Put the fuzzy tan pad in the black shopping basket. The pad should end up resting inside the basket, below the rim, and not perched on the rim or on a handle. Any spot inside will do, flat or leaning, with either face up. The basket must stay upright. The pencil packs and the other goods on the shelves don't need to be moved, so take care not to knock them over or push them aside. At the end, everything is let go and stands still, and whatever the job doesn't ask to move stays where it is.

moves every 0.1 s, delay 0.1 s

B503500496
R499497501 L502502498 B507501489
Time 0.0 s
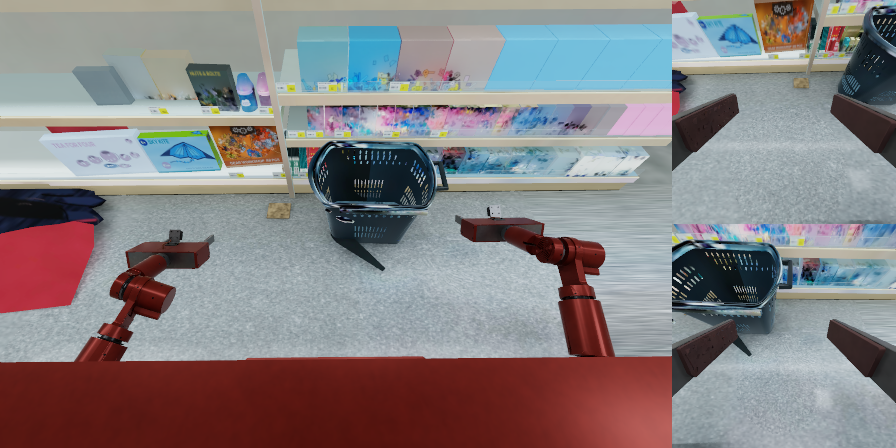C556 R599675371501569573600498501095e604632248 L394682360497566575600503501094e392634234 E500556

R499497501 L502502498 B511502484
R500498501 B513502482
R499498501 B513503481
R499498501 B513503480
B513503480
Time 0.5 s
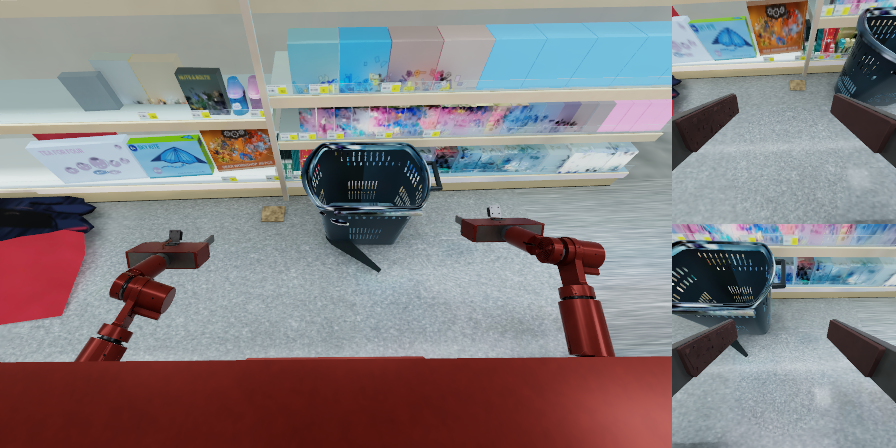C556 R599675371501569573600498501095e604632248 L394682359497566575600503501094e392634234 E500556

B514503480
B514502480
B514502480
B513502480
B513503480
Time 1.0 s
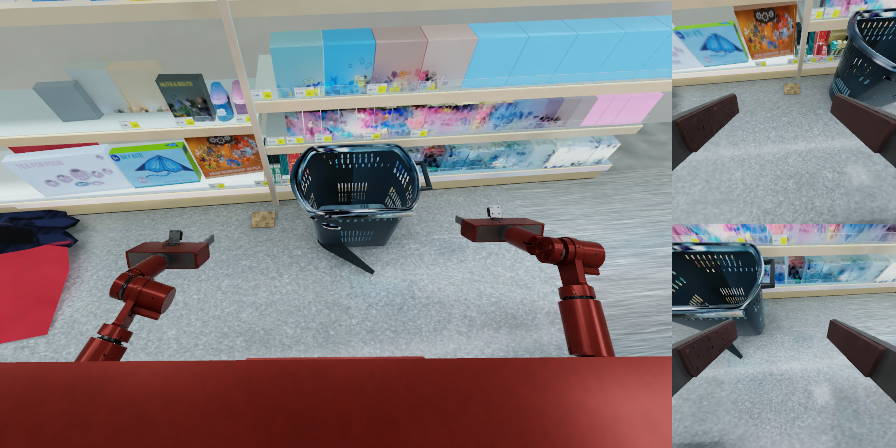C556 R599675371501569573600498501095e604632248 L394682359497566575600503501094e392634234 E500556

B513503480
B513503481
B514503481
B514503480
B514503480
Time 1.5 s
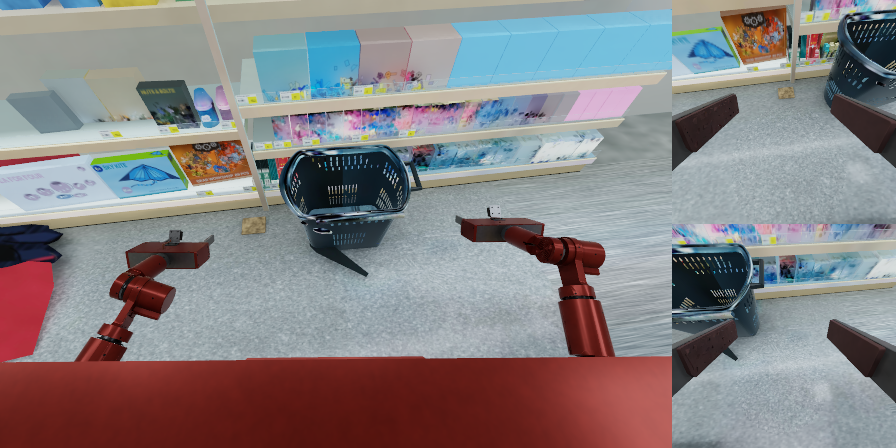C556 R599675371501569573600498501095e604632248 L394682359497566575600503501094e392634234 E500556

B513503480
B513503480
B513503480
B513503480
B513503480
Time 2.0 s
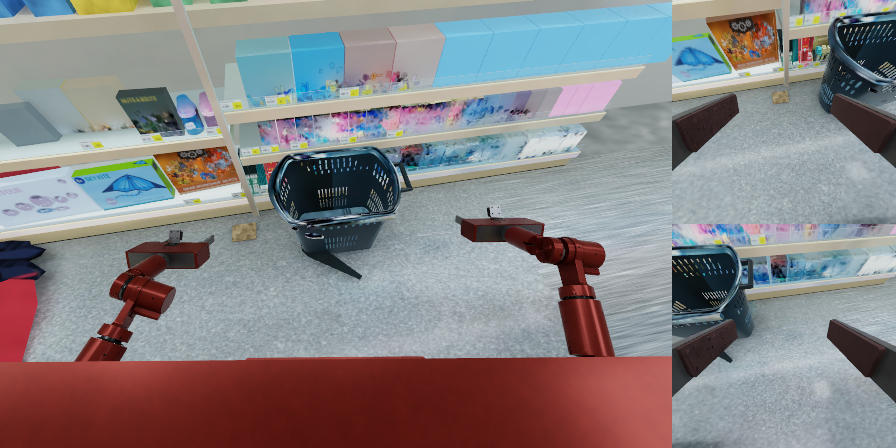C556 R599675371501569573600498501095e604632248 L394682359497566575600503501094e392634234 E500556

B513503480
B513503480
B513503480
B514502480
B514502480
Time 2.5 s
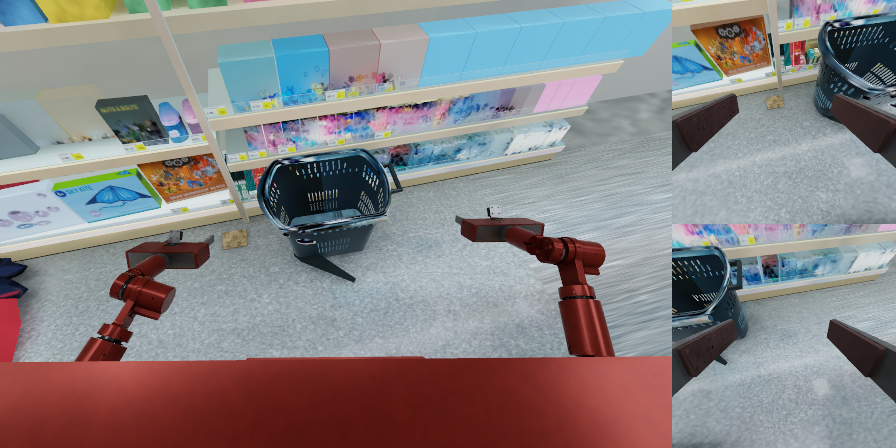C556 R599675371501569573600498501095e604632248 L394682359497566575600503501094e392634234 E500556

B514502480
B514502481
B513502480
B513502480
B513502480
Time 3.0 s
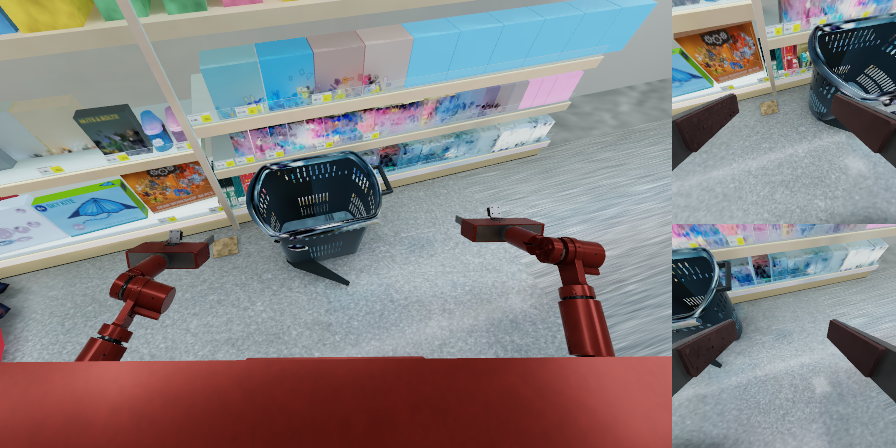C556 R599675371501569573600498501095e604632248 L394682359497566575600503501094e392634234 E500556

B513502480
B514502480
B514502481
B514502481
B514502480
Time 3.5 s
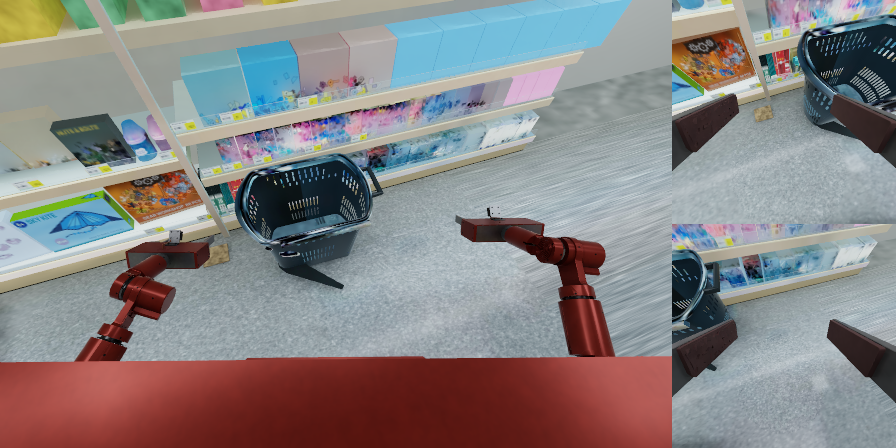C556 R599675371501569573600498501095e604632248 L394682359497566575600503501094e392634234 E500556

B514501480
B513501480
B513501480
B513502480
B514502480
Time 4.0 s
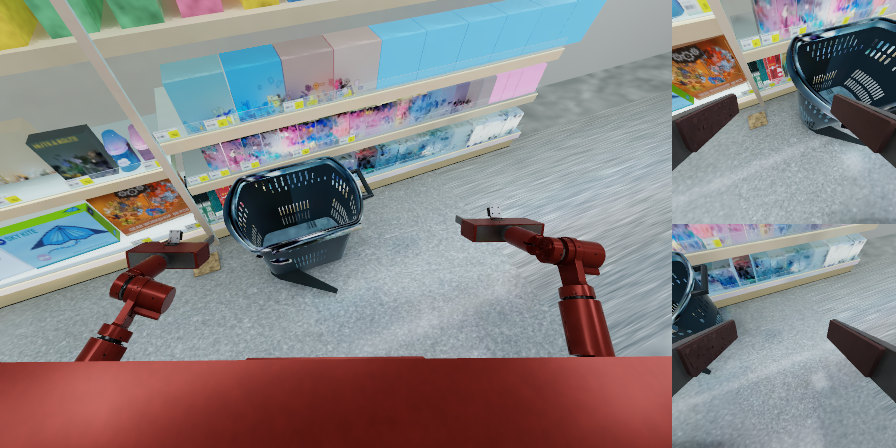C556 R599675371501569573600498501095e604632249 L394682359497566575600503501094e392634234 E500556

B514502480
B514502480
B514502480
B513502480
B513502481
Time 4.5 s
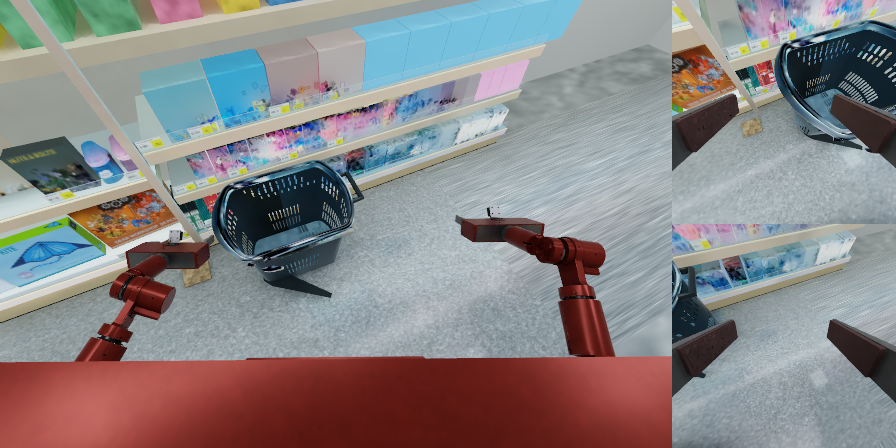C556 R599675371501569573600498501095e604632248 L394682359497566575600503501094e392634234 E500556

B513502481
B514502480
B514502480
B514502480
B514502480
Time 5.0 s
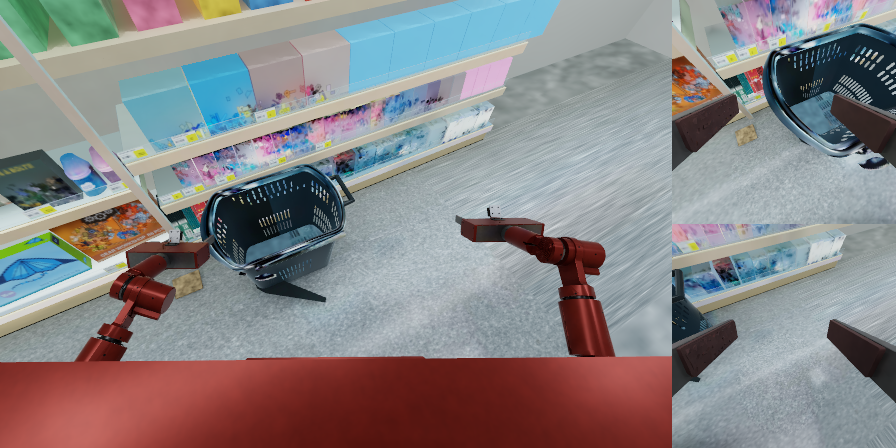C556 R599675371501569573600498501095e604632248 L394682359497566575600503501094e392634234 E500556

B514502480
B514502480
B513502480
B513502480
B513502480
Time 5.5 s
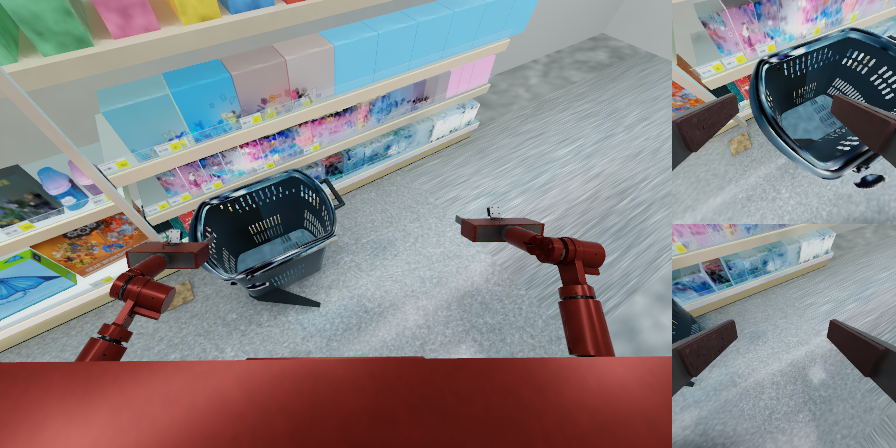C556 R599675371501569573600498501095e604632249 L394682359497566575600503501094e392634234 E500556

B514502480
B514502480
B514502480
B514502480
B513502481
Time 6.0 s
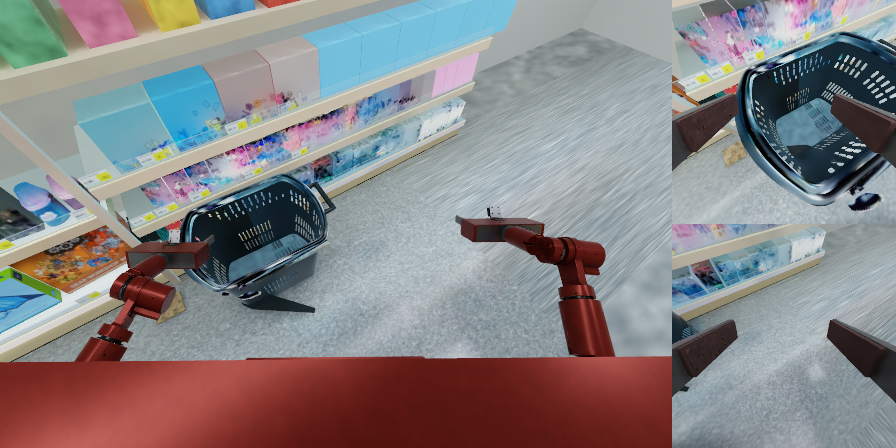C556 R599675371501569573600498501095e604632248 L394682359497566575600503501094e392634234 E500556

B513502481
B513502480
B514502480
B514502480
B514502480
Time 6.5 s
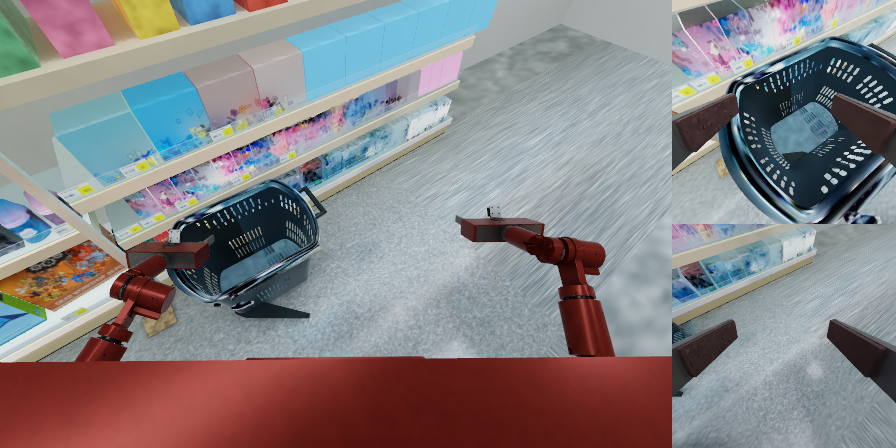C556 R599675371501569573600498501095e604632248 L394682359497566575600503501094e392634234 E500556

B514502480
B514502480
B513502480
B513502480
B513502480
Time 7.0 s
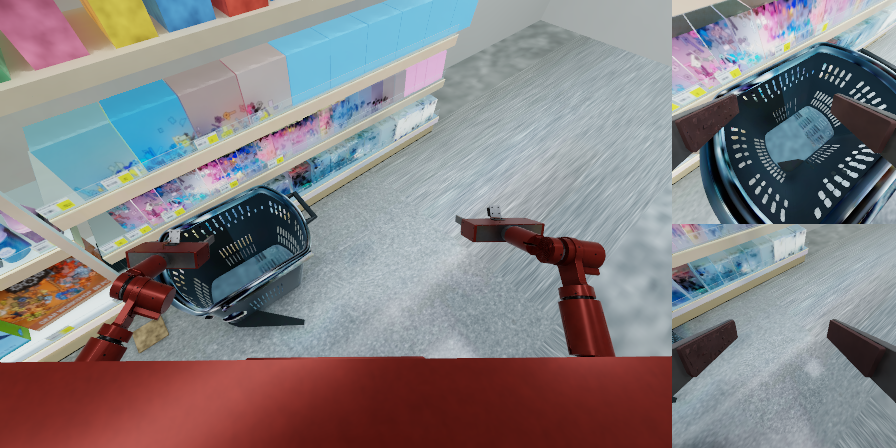C556 R599675371501569573600498501095e604632249 L394682359497566575600503501094e392634233 E500556

B510502486
B507501492
hold
hold
hold
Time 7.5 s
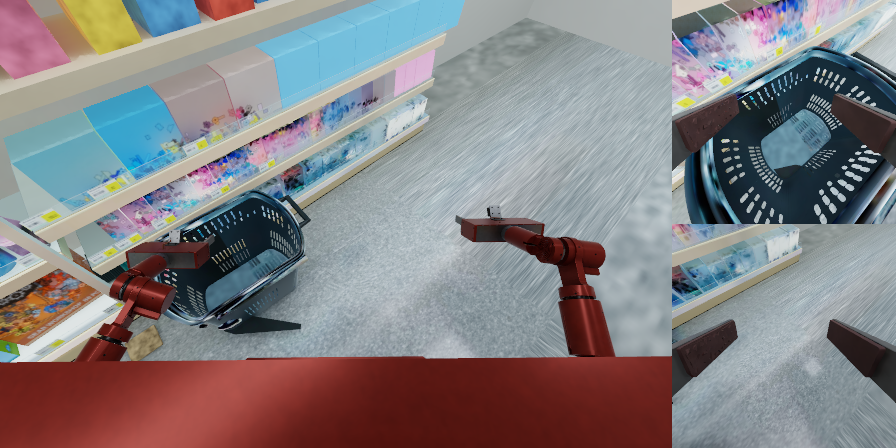C556 R599675371501569573600498501095e604632248 L394682359497566575600503501094e391634233 E500556

hold
L488500490497503503500
L476500481494506506500
L466501472492508508500
L461501466491510509500
L454501461489512511500
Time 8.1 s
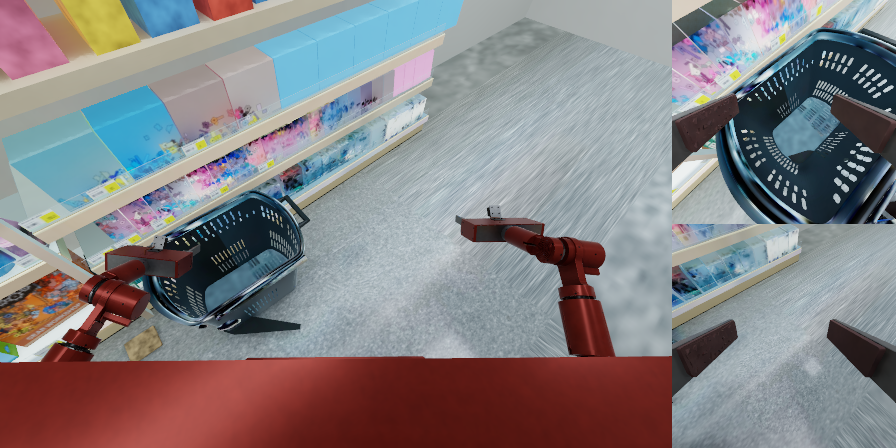C556 R599675371501569573600498501095e604632248 L383682350498573569599512490094e376630230 E500556

L449501458487513512500
L445501454487513513500
L444501452487514514500
L444505452486514514500
L443508453486514514500
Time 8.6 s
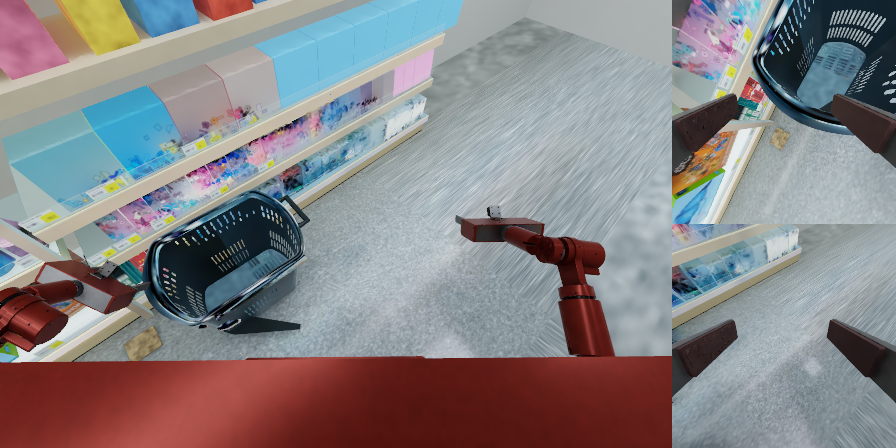C556 R599675371501569573600498501095e604632248 L355683326494586550588529461094e345611222 E500556

L448519456487513513500
L452528460487512512500
L460532467489511510500
L465533473491510509500
L472528478492508507500
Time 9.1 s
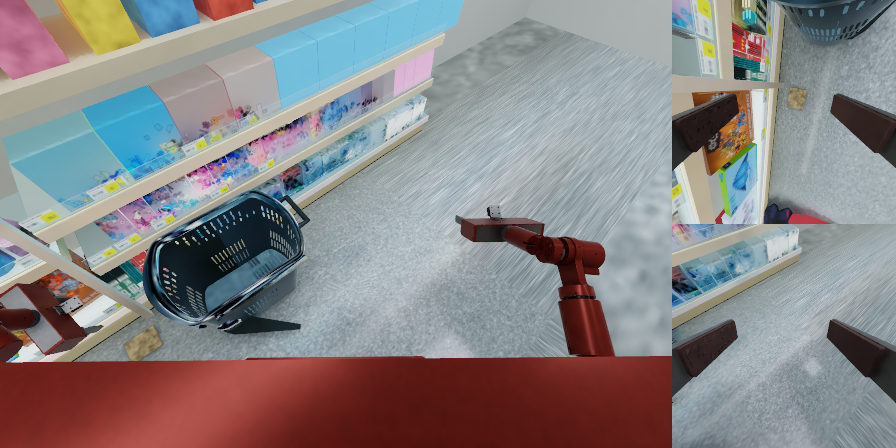C556 R599675371501569573600498501095e604632249 L329696305483593532568534435094e332595220 E500556

L478522483494506506500
L489511491497503503500
L498502499
hold
hold
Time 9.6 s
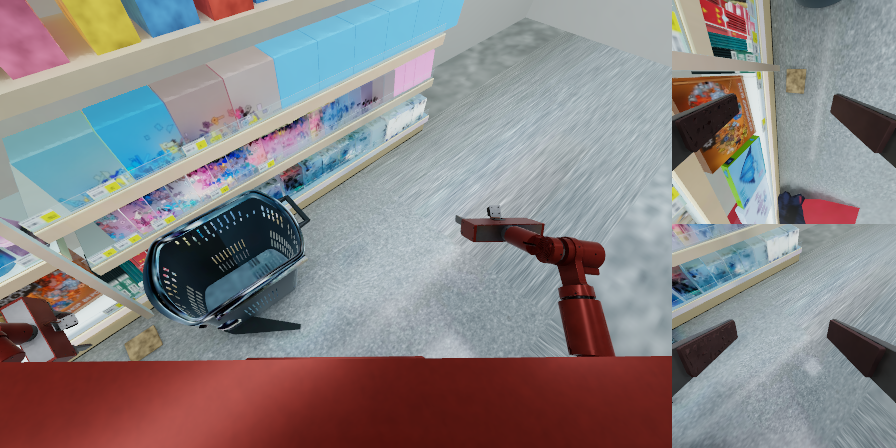C556 R599675371501569573600498501095e604632248 L322704298479594526561533428094e332595222 E500556

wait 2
R500507500e500507500 L500507500e501508499
R500514500e500514500 L500514500e501515499
R500518500e500518500 L500518500e500518500
R501517500e500518500 L500518500e500517500
R500518500e500518500 L500518500e500517500
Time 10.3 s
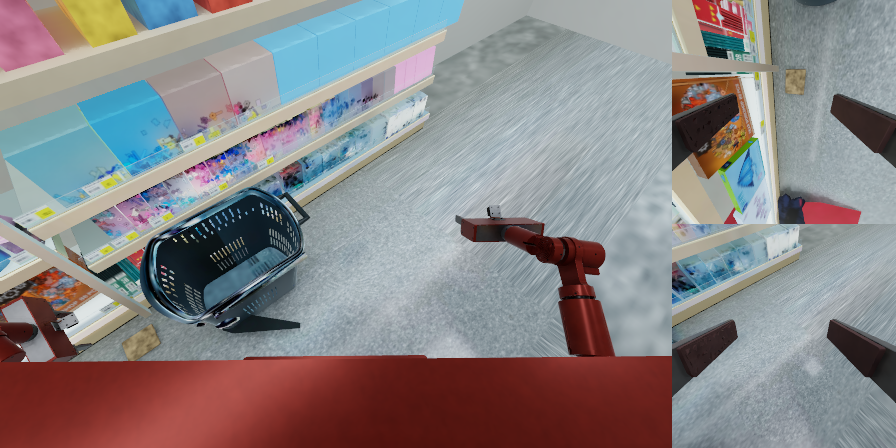C556 R599675372501569573600498501095e604632248 L322704299479594526560533428094e332595222 E500556

R500518500e500518500 L500518500e500518500
R500518500e500518500 L500518500e500518500
R500518500e500518500 L500517500e500518500
R500518500e500518500 L500517500e500518500
R500518500e500518500 L500518500e500518500
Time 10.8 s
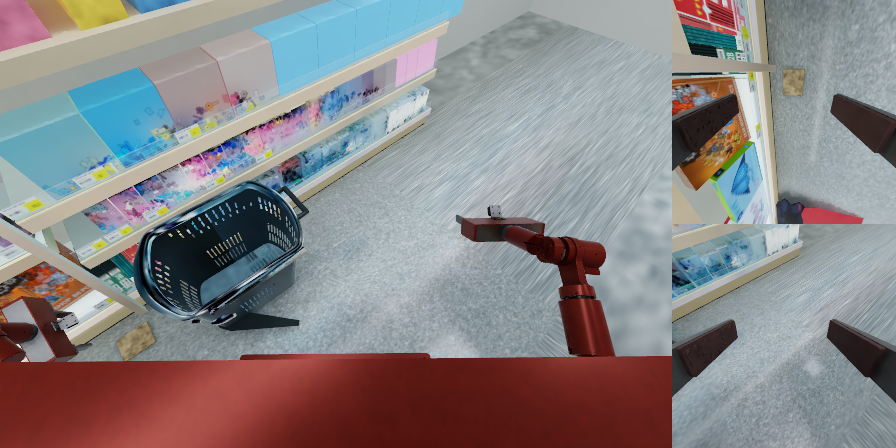C556 R599674372501568573600498500095e604632249 L322704299479594526560533428094e332595222 E500556

R500518500e500518500 L500518500e500518500
R500518500e500517500 L500518500e500518500
R500517500e500517500 L500518500e500518500
R500517500e500518500 L500518500e500518500
R500518500e500518500 L500518500e500518500
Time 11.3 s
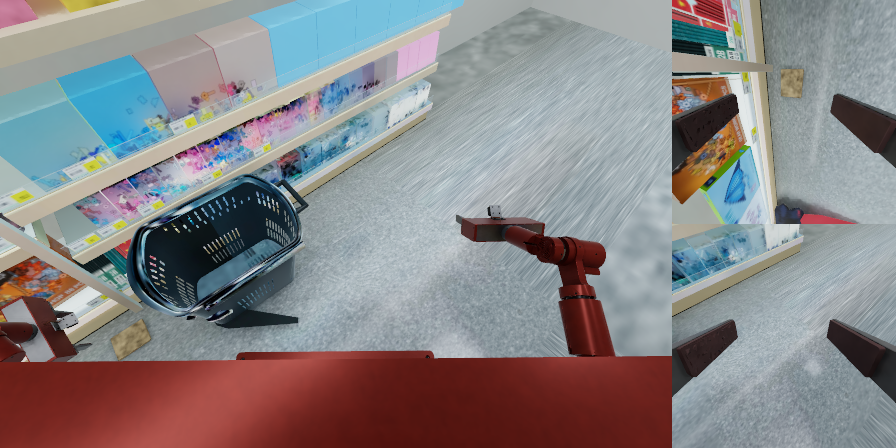C556 R599674372501568573600498500095e604632249 L322704299479594526560533428094e332595222 E500556

R500518500e500518500 L500518500e500518500
R500518500e500518500 L500517501e500518500
R500518500e500518500 L500518500e500518500
R500518500e500518500 L500518500e500517500
R500518500e500518500 L500517500e500518500
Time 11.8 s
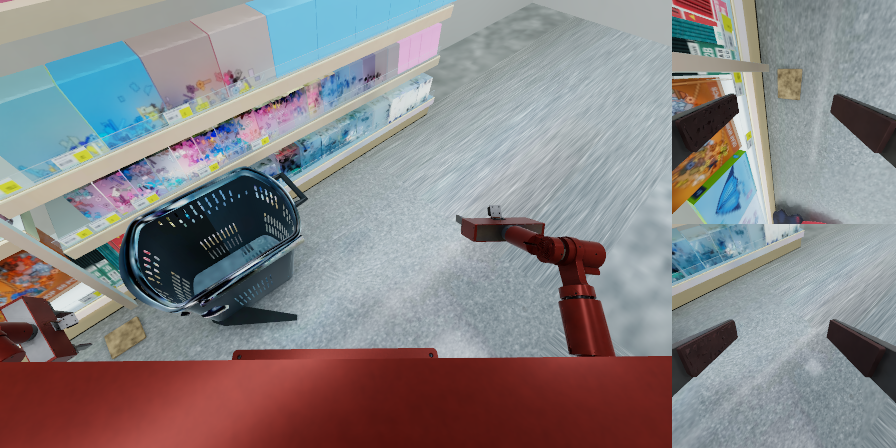C556 R599674372501568573600498500095e604632249 L322704299479594526560533428094e332595222 E500556

R500518500e500518500 L500518500e500518500
R500518500e500518500 L500518500e500518501
R500518500e500518500 L500518501e500518500
R500518500e500518500 L500518500e500518500
R500518500e500517500 L500517500e500517500
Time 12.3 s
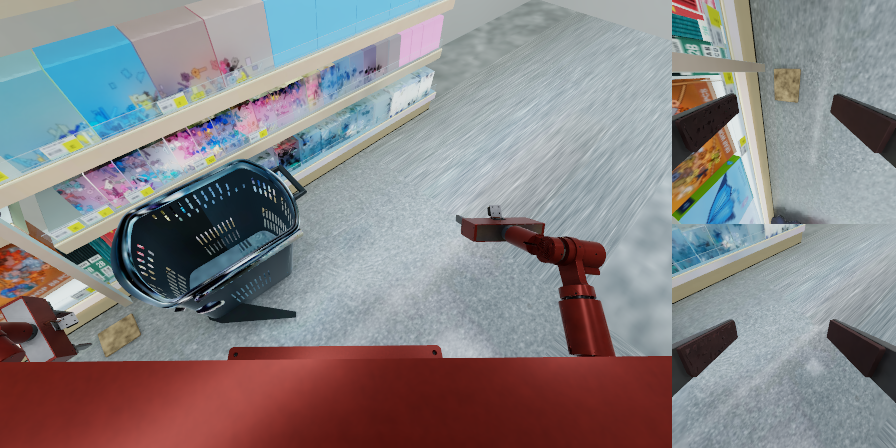C556 R599674372501568573600498500095e604632249 L322704299479594526560533428094e332595222 E500556

R500517500e500517500 L500518500e500518500
R500517500e500518500 L500518500e500518500
R500518500e500518500 L500518500e500518500
R500518500e500518500 L500518500e500518500
R500518500e500518500 L500518500e500518500
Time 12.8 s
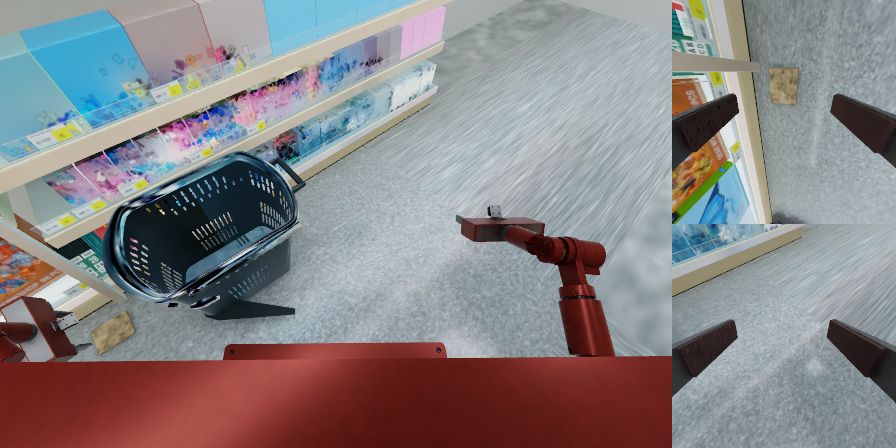C556 R599674372501568573600498500095e604632249 L322704299479594526560533428094e332595222 E500556

R500518500e500518500 L500518500e500518500
R499518500e500518500 L500517500e500518500
R500517500e500518500 L500517501e500518500
R500518500e500518500 L500518501e500518501
R500518500e500518500 L500518500e500518500
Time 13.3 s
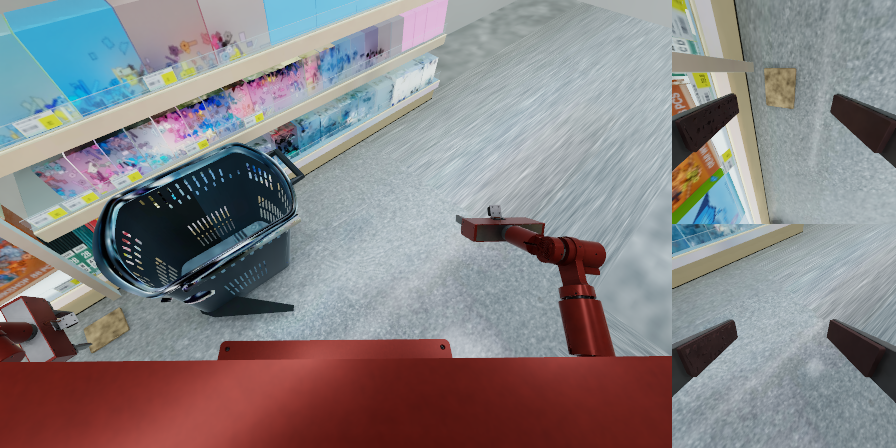C556 R599674372501568573600498500095e604632249 L322704299479594526560533428094e332595222 E500556

R500518500e500518500 L501518500e500518500
R500518500e500517500 L500518500e500518500
R500518500e500517500 L500518500e500518500
R500518500e500518500 L500518500e500518500
R500518500e500518500 L500518500e500518500
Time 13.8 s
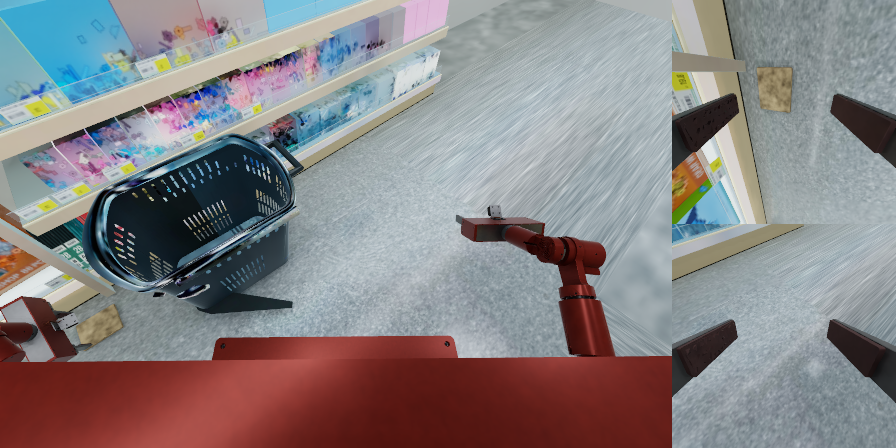C556 R599674372501568573600498500095e604632249 L322704299479594526560533428094e332595222 E500556

R500518500e500518500 L500518500e500518500
R500517500e500518500 L500517500e500518500
R500518500e500518500 L500517500e500518500
R500518500e500518500 L500518501e500518501
R500518500e500518500 L500518501e500518501
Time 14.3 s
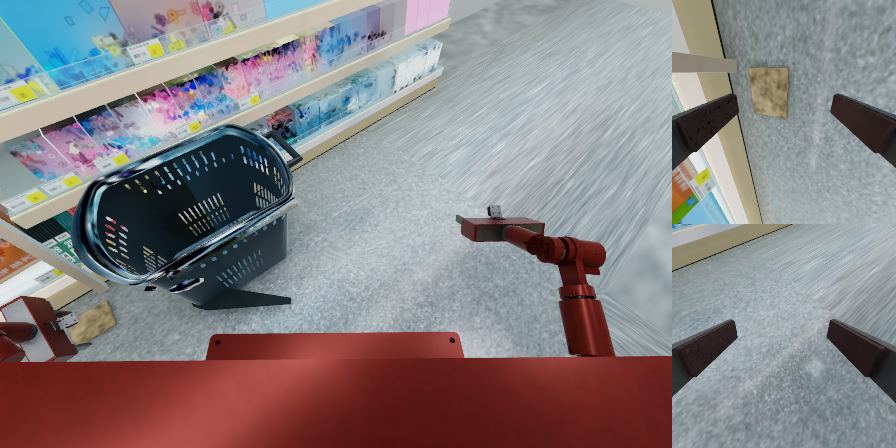C556 R599674372501568573600498500095e604632249 L322704299479594526560534428094e332595222 E500556

R500518500e500518500 L500518500e500518500
R500517500e500518500 L500518500e500518500
R500518500e500518500 L500518500e500518500
R500518500e500517500 L500518500e500518500
R500512500e500511500 L500511500e500512500
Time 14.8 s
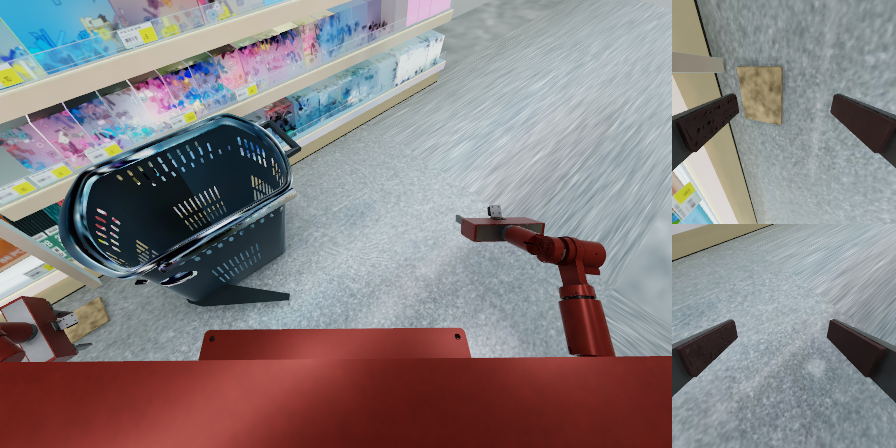C556 R599674372501568573600498500095e604631249 L322704299479594526560533428094e332594222 E500556

R501506500e500506500 L500505500e500506500
R500503500e500504500 L500503500e500503500
R500503500e500505500 L500503501e499503500
R500503500e501506500 L500503501e499504500
R500504500e501505500 L500504500e500504500
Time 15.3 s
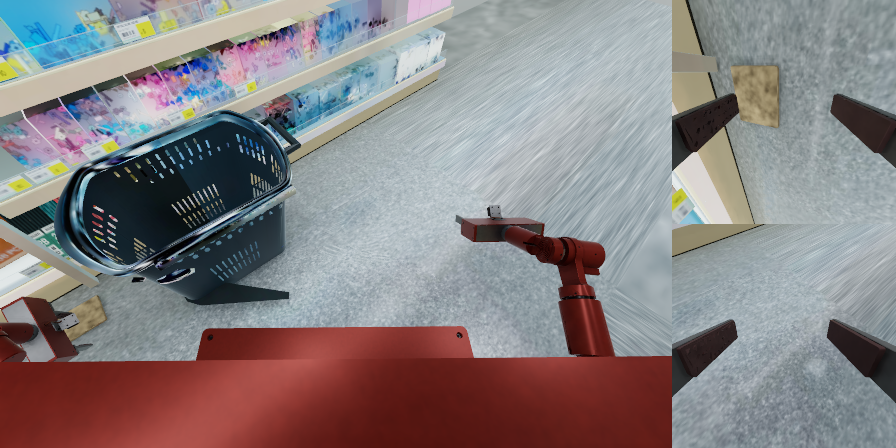C556 R599675372501568573600498500095e604632249 L322705299479594526561533428094e332595222 E500556

R500503500e500504500 L500503500e500503500
R500503500e500505500 L500503500e499503500
R500503500e500506501 L500503500e499504500
R500503500e500504500 L500504500e500504500
R500503500e500504500 L500503500e500503500
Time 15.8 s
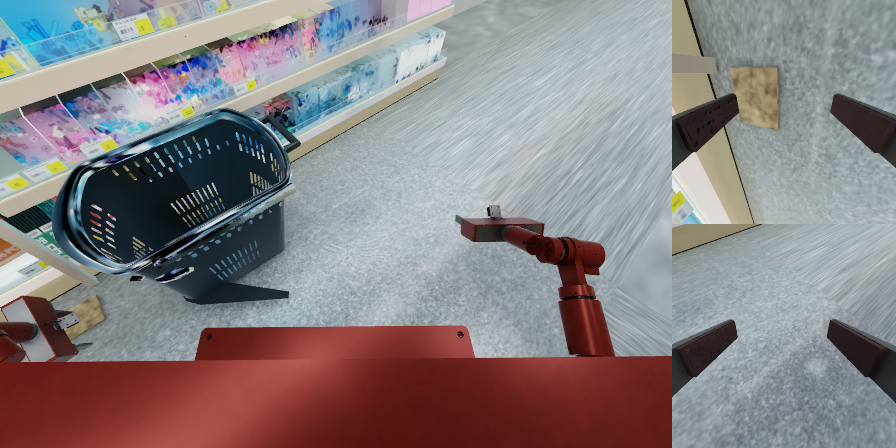C556 R599675372501568573600498501095e604632248 L322704299479594526560533428094e332595222 E500556

R501503500e500505500 L500503500e499503500
R501503500e501505501 L500503500e499504500
R500504500e500504500 L500504500e500504500
R500503500e500504500 L500503500e500503500
R500503500e500504500 L500503500e499504500
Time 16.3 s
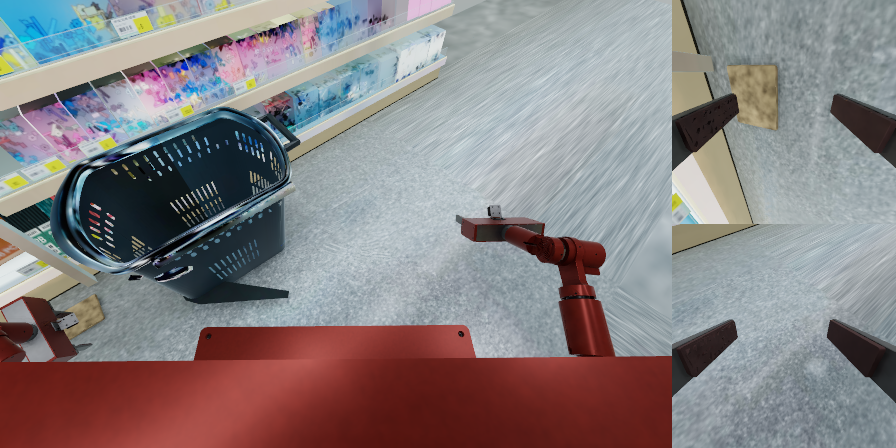C556 R599675372501568573600498500095e604632249 L322705298479594526561533428094e332595222 E500556

R500503500e500505501 L500503500e499504500
R500503500e501506501 L500503501e499504500
R500504500e500505500 L500504500e499504500
R500502500e500503500 Le500502500
Re500503500 Le499502500
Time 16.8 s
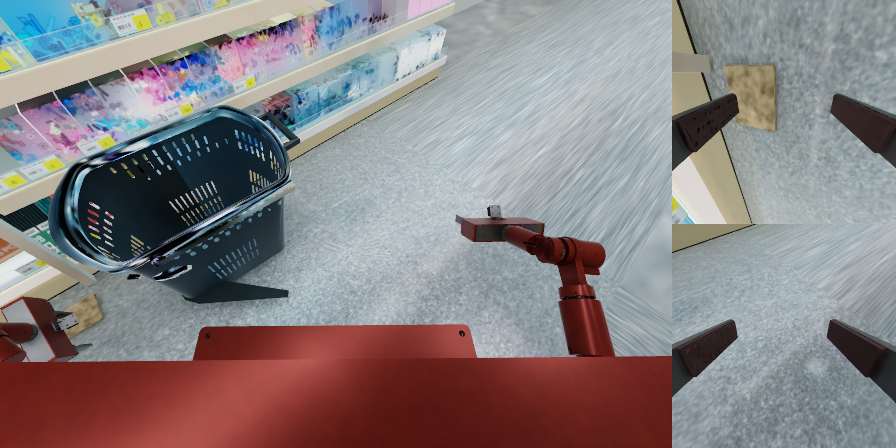C556 R599675372501568573600498500095e604632249 L322705299479594526560533428094e332595222 E500556

Re500503500 Le499501500
Re500503500 Le499502500
Re501503500 Le499502500
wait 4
L496507508500500500460
L491513516500500501460
L491515521501500500460
L491516521501500500476
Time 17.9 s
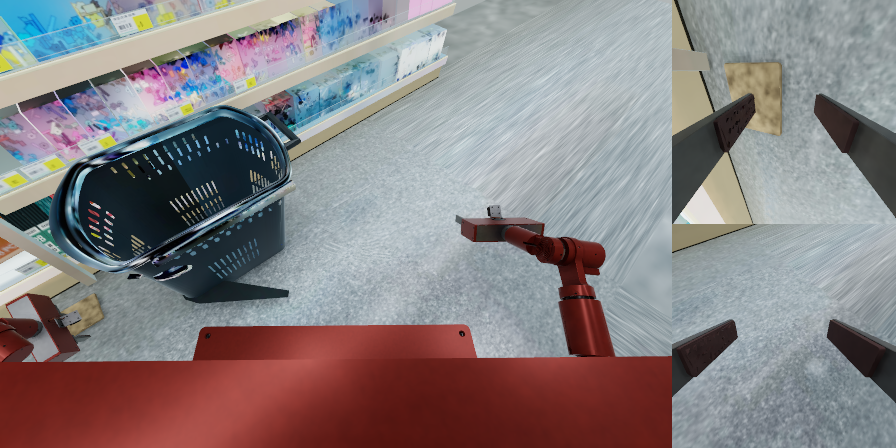C556 R599675372501568573600498500095e604632248 L319709302478594526560534427053e333598226 E500556

L494516514500500500490
L498516507
L497512506
L496508507
L490505509
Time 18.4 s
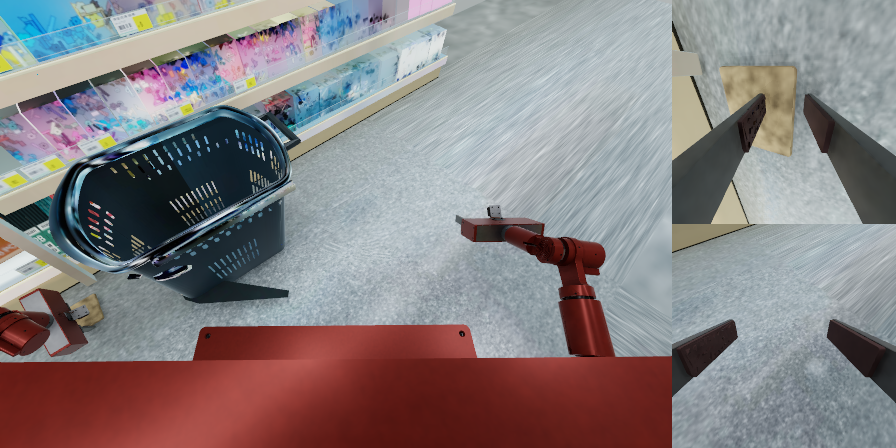C556 R599675372501568573600498501095e604632248 L316716308478594526560534427038e337603234 E500556

L485503510
L481500510
L479500510
L478500511
L477500511
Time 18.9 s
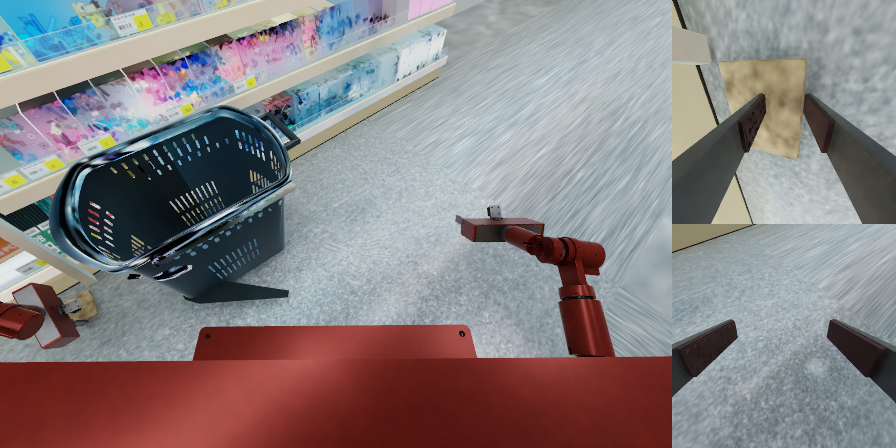C556 R599675372501568573600498501095e604632248 L307717313479594526560533427037e337602242 E500556

L479500511501498500500
L481500510
L486501507
L491500506
L495500505
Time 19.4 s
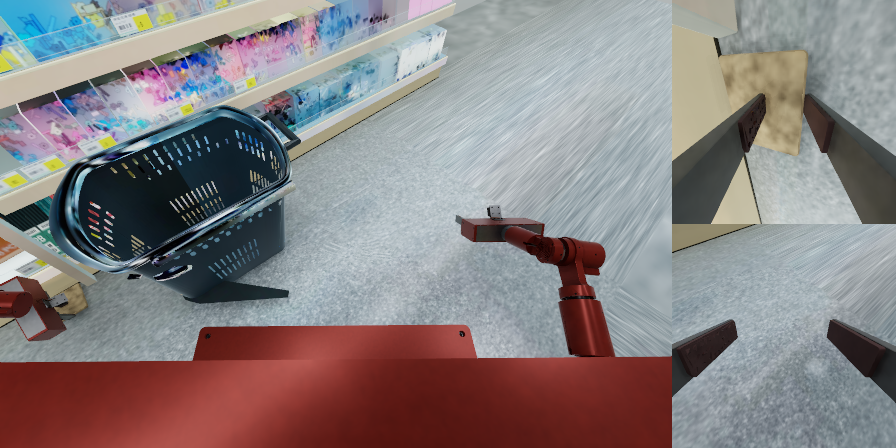C556 R599675372501568573600498501095e604632248 L296717317478594526561534428037e338601251 E500556

L497501504
L502501499
L506501495
L494501488
L482501483
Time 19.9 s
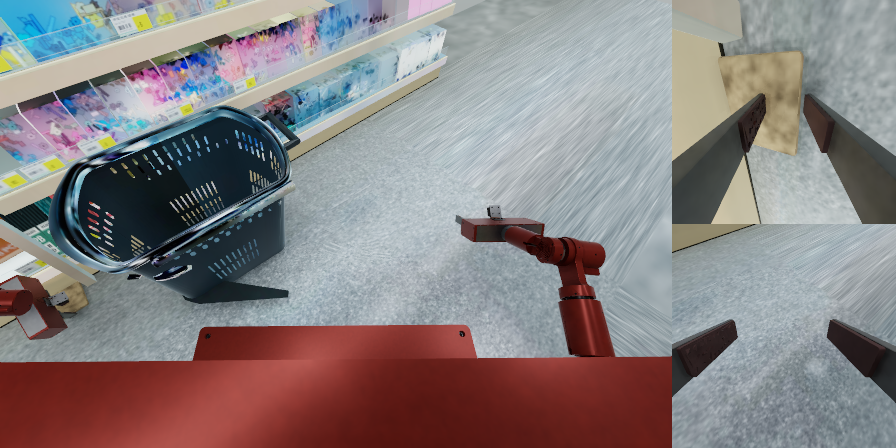C556 R599675372501568573600498501095e604632249 L296717317478594526561534428037e338601251 E500556

L488500489
L498501498
L500501500
hold
hold
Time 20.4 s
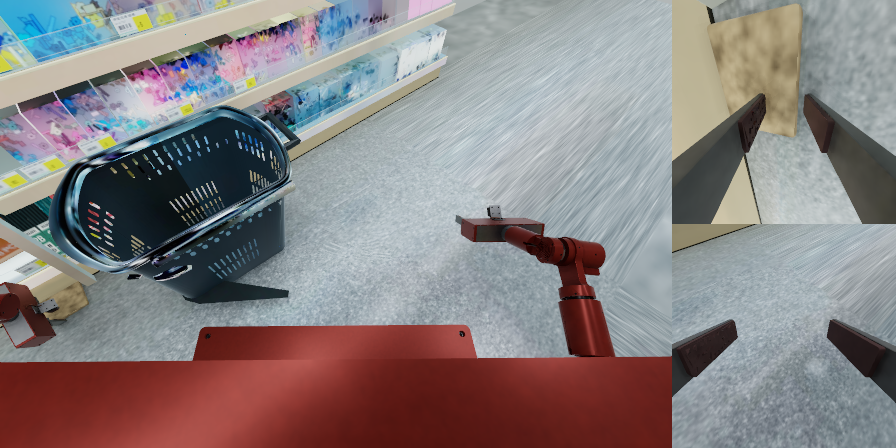C556 R599675372501568573600498501095e604632248 L292717313478594526561534428037e337600250 E500556

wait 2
L504501505
L508501509
L504502507
L498503505
L498502503
L500502502
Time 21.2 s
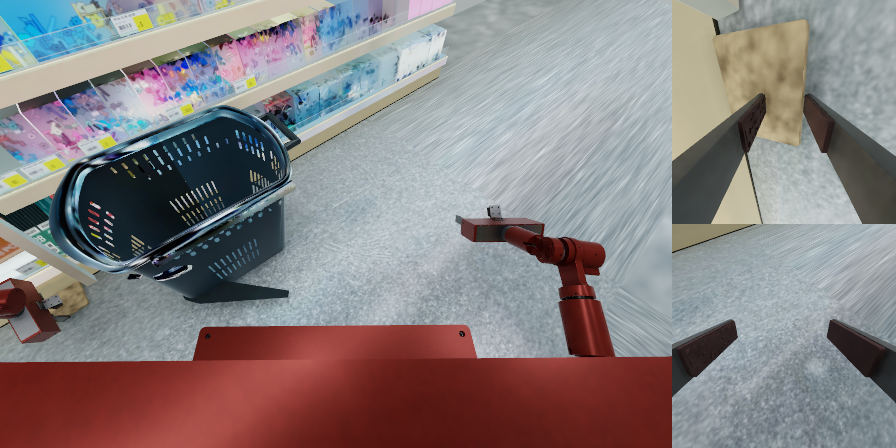C556 R599675372501568573600498501095e604632248 L292717316478594526561534428037e339601253 E500556

L499502501
hold
L500500501
L499500502
L498500502
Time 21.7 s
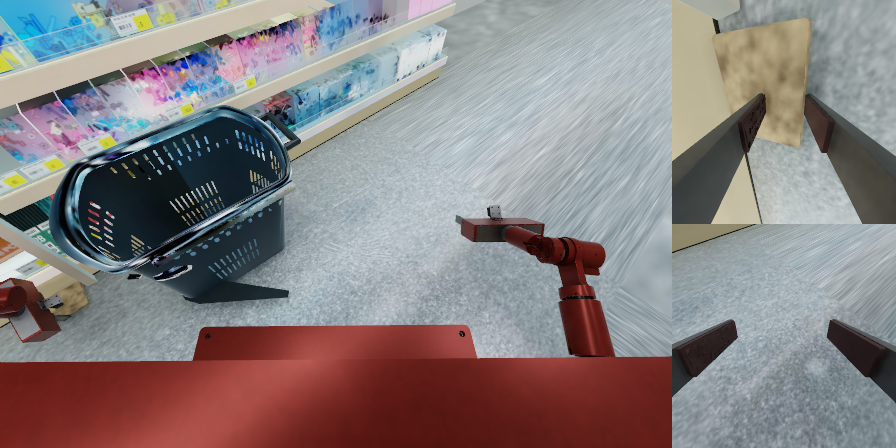C556 R599675372501568573600498501095e604632248 L292718316478594526561534428037e339601253 E500556

L499499502
L499496501502499502500
L499494501504499504500
L499489499508501508500
L499484499512501511500
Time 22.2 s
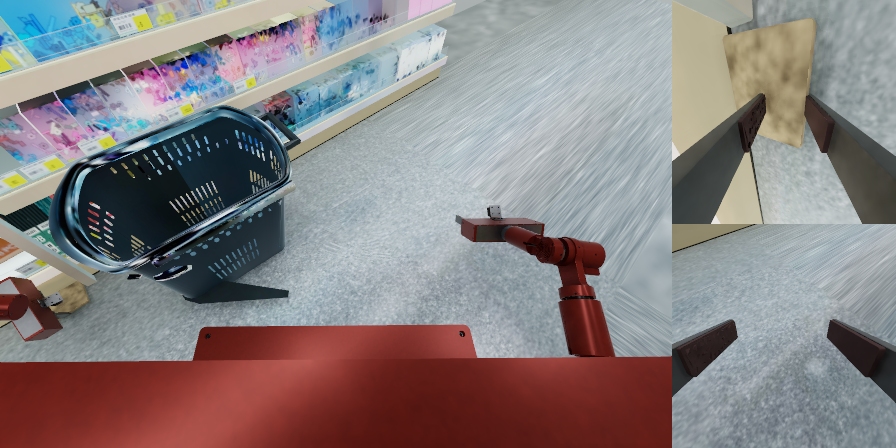C556 R599675372501568573600498501095e604632249 L292715318474591531561541432037e339602248 E500556

L497482498513502513500
L496482499512501512500
L497483500513500512500
L498483501515500513500
L499487501513500511500
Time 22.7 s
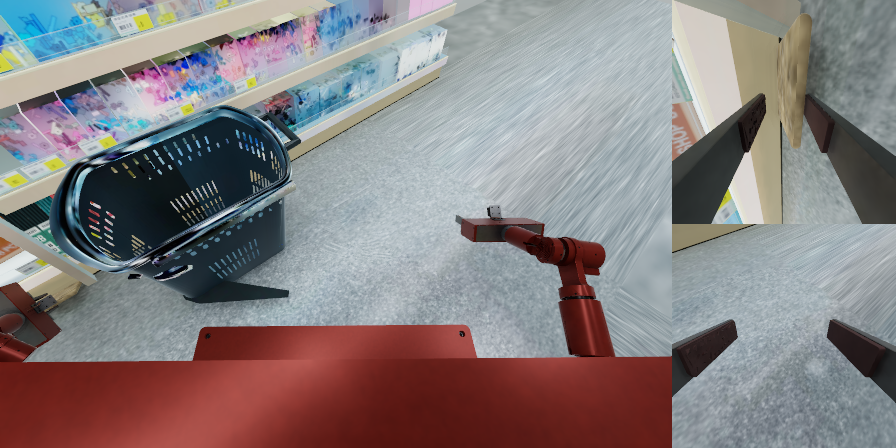C556 R599675372501568573600498501095e604632248 L290704319454572553547570446037e350615226 E500556

L498490502510500509500
L498495504507500506500
L500502503505499503500
L500504503
L500505502
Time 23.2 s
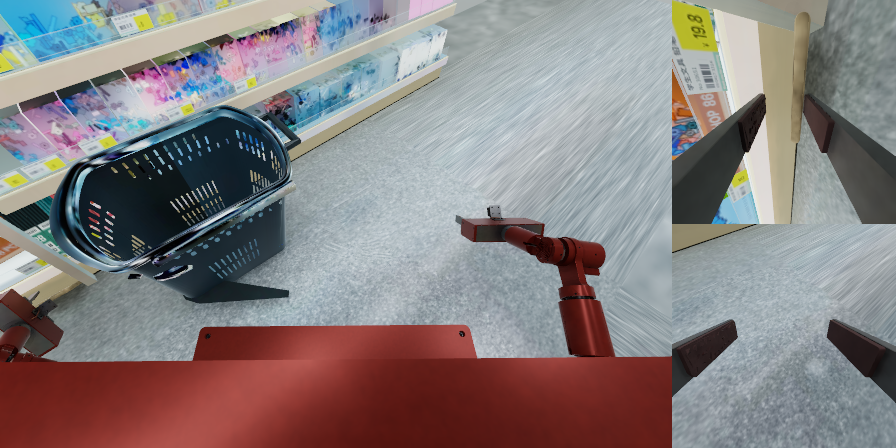C556 R599675372501568573600498501095e604632248 L289701320446557562537582457037e373628226 E500556

L498505502e500501507
L498506503
L497508504498501499500
L496509506497500497500
L496512504495500496500
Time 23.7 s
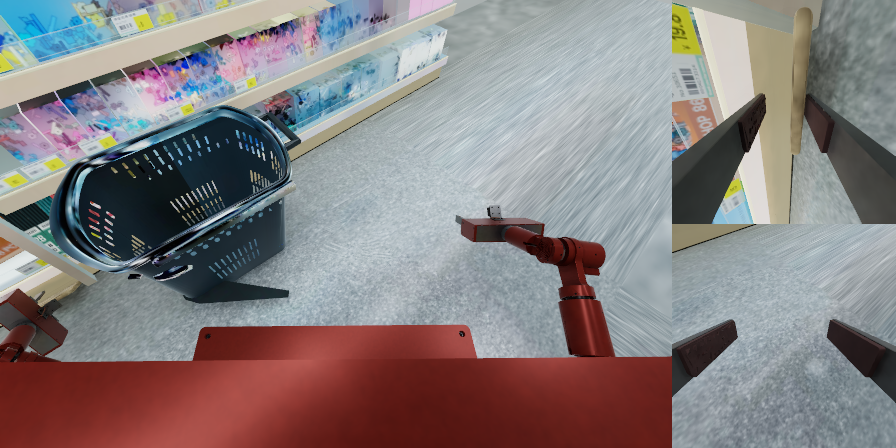C556 R599675372501568573600498501095e604632248 L288704321447558562538581456037e373628231 E500556

L498515501495500496500
L498508501497500498500e492497505
L500502500
hold
hold
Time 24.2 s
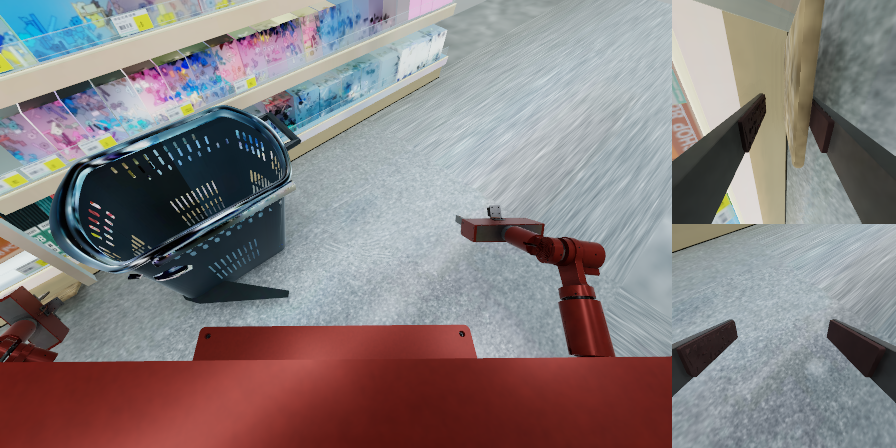C556 R599675372501568573600498501095e604632248 L288708322450564558542577452037e366626233 E500556

hold
hold
L500501500500500500471
L500501500500500500471
L500501500500500500487
hold
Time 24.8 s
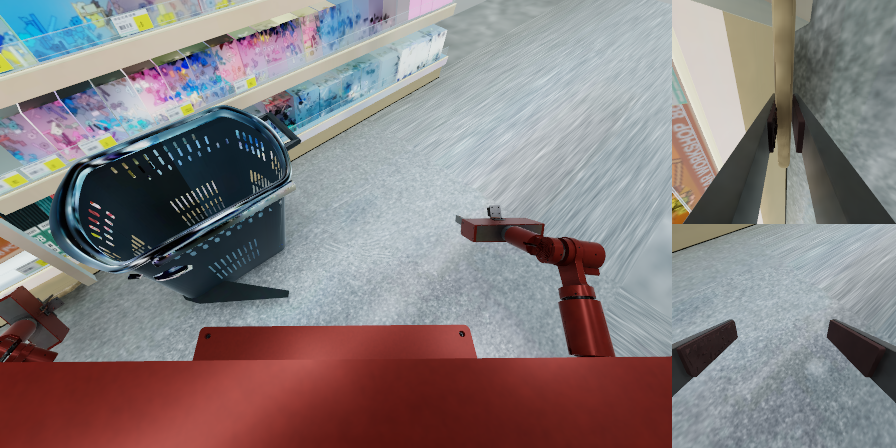C556 R599675372501568573600498501095e604632248 L288708322450564558542577452010e366626232 E500556

hold
hold
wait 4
L505490493
L511479487
L515476480
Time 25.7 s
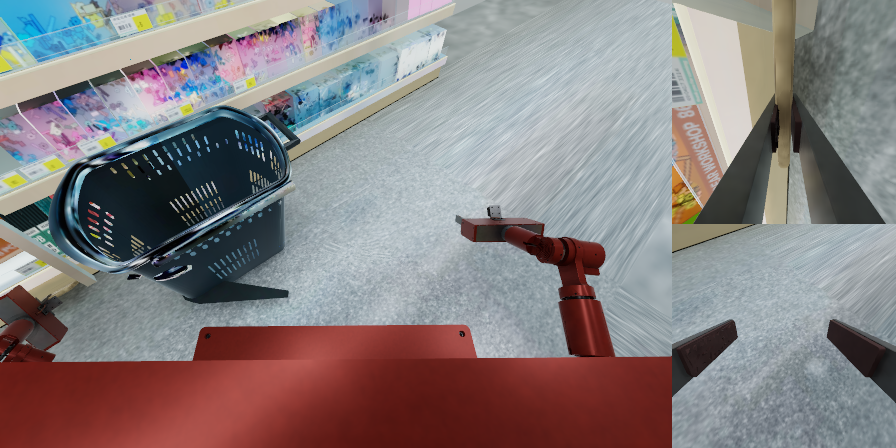C556 R599675372501568573600498501095e604632249 L289704321450563559542577452008e364624227 E500556

L517472478
L517470477500496496500
L518468478500492492500
L517468480499485484500
L517468481500479477500
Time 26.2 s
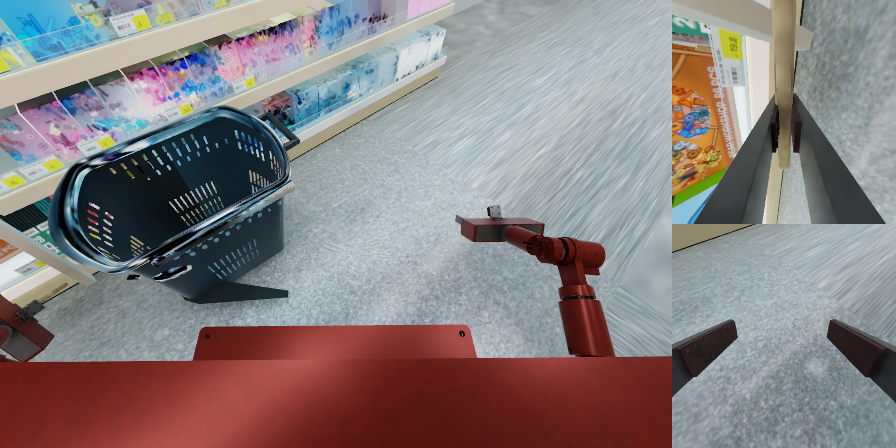C556 R599675372501568573600498501095e604632248 L299687310451569554554572457008e355615207 E500556

L517466483500476474500
L518465483500475473500
L518463483500474473500
L519462484500474472500
L520462488500474471500
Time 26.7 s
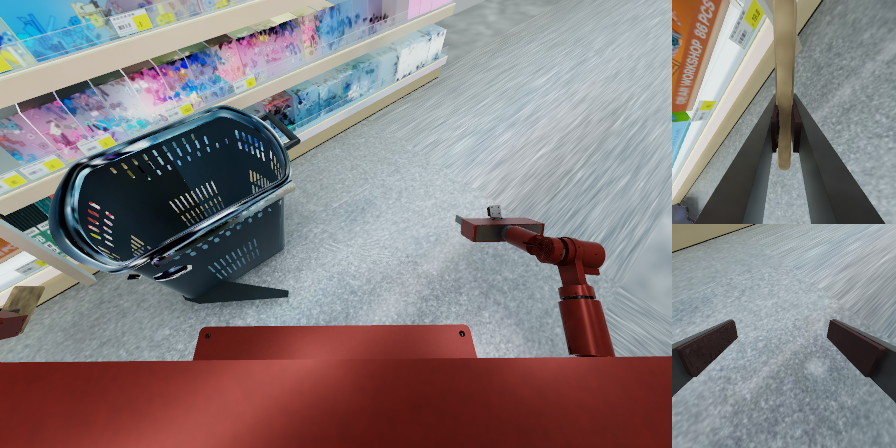C556 R599675372501568573600498501095e604632248 L308668300471589534594533495008e343603207 E500556

L520461493500473471500
L522455497500476475500
L525450501499479478500
L530440511497487487500
L534431521495494495500
